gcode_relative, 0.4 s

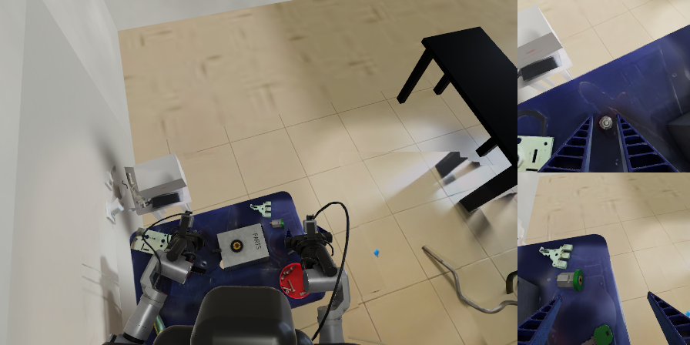R 438 -212 124, 79 13 -60, 15 -99 -2, 103. L 442 199 47, 66 -10 -74, -14 -99 0, 30. Camera 73 -40 1272, 46 0 -89, 1 -100 1

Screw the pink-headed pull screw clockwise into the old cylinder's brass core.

T1 G91 G1 X0.0 Y0.0 Z0.0 A0.0 B0.0 C0.0 S63.9
T2 G91 G1 X0.4 Y-0.3 Z-0.2 A0.0 B0.0 C0.0 S0.0
